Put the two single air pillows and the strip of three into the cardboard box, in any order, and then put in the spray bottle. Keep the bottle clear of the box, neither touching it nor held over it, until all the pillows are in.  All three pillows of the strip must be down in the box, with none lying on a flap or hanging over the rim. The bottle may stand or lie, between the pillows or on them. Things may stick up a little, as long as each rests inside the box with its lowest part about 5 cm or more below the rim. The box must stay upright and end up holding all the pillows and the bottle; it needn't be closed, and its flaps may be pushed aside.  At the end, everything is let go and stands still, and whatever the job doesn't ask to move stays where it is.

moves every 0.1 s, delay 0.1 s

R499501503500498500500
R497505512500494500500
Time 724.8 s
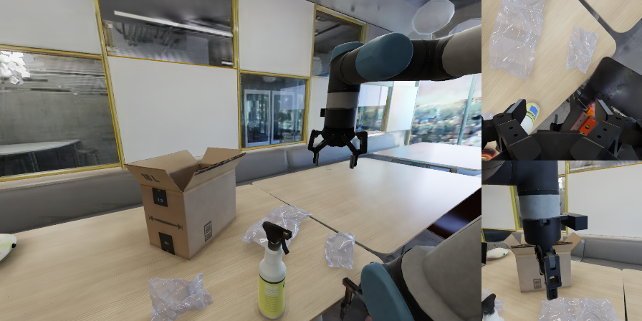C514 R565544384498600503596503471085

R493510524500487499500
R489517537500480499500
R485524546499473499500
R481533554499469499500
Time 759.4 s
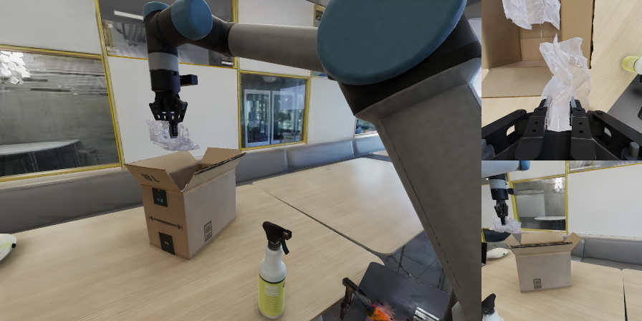C514 R447518388499600500588501452019

R498494509
hold
hold
hold
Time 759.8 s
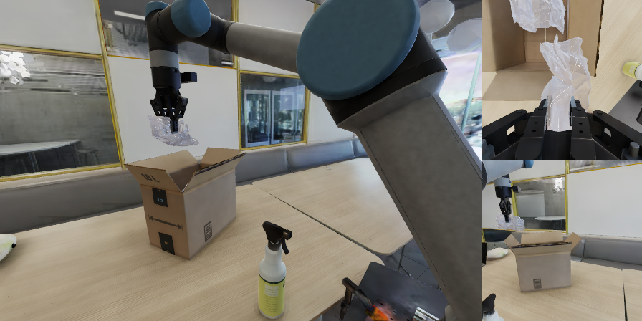C514 R446516392499600500589501455019

R499517519
R499562569500501498490
R509620627499501496490
R510596600499500496490
R527611604497500496490
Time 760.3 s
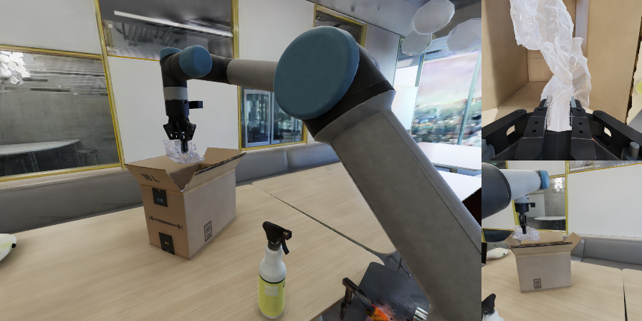C514 R448547425503600499589498454019

R538615598497500496490
R535600585498500497490
R526559547499500498490
R511521516
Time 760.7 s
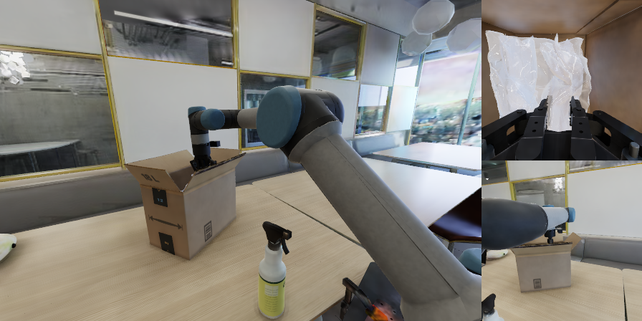C514 R457576450506600497589494454019

R508516512
hold
hold
hold
R500500500500500500540
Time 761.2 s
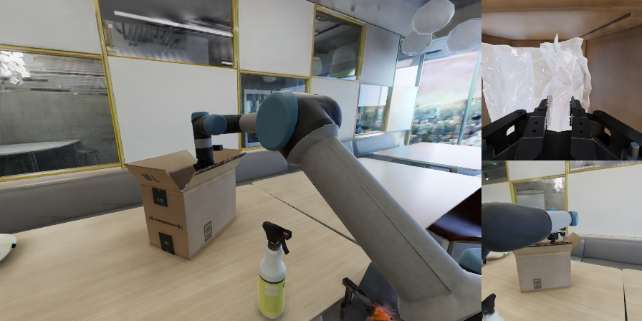C514 R459581453506600497589493454019

R500500500500500500540
R500498500500500500540
R500497500500500500540
R500492500500500500540
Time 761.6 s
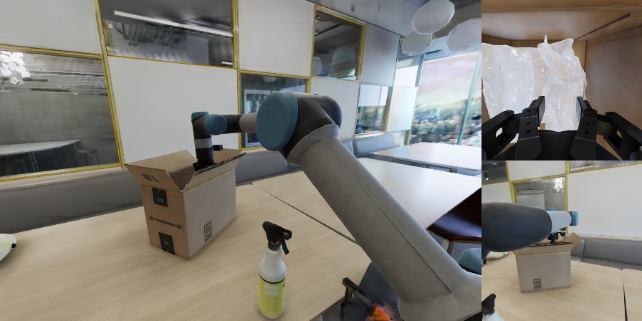C514 R459580453506600497589493454045

R500487500500500500534
R500472500500500500523
R500461500500500500512
R500446500501498501500
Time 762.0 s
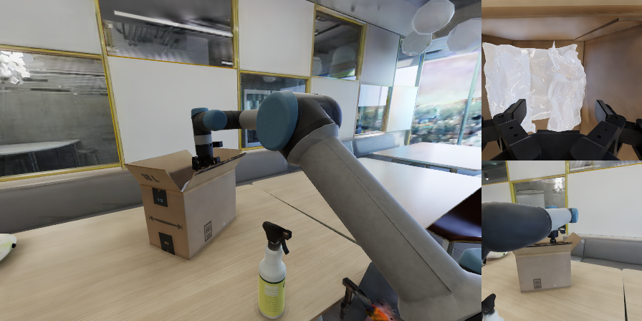C514 R459572453507600496589492454085

R501441499501496502500
R512444486502490505500
R523450474503485507500
R533459463504482508500
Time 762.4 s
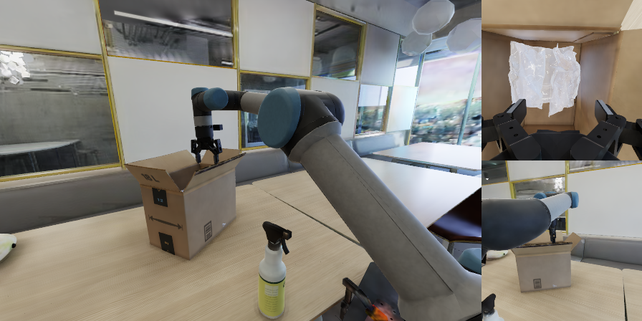C514 R461556451503600498592496461085

R534459463505482508500
R531467466505485507500
R526472472505487506500
R514483485503493504500
